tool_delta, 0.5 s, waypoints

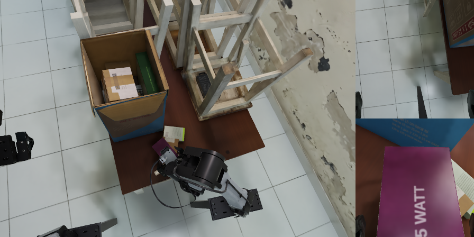R 62 978 213, -37 63 68, 74 -24 63, 97. L -375 578 143, -10 89 45, 98 0 20, 98. Camera 1082, 10 92 38, 99 -11 0

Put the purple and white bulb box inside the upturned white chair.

R490500511502499499501 L500500500500500500501
